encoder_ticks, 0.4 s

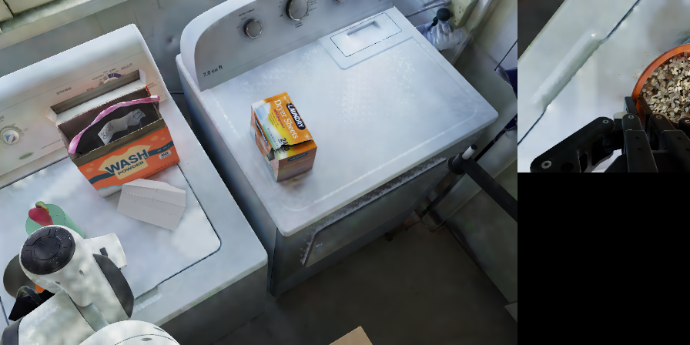R joints 3 -6 20 -145 11 150 60, 460 205 143, 14 15 -98, 71 67 21, 7. Camera 134 -20 1041, 39 -21 -90, -47 -88 0
2080,1979,2279,401,2178,3757,2730,7

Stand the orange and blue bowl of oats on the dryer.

2032,1893,2244,314,2187,3761,2789,0
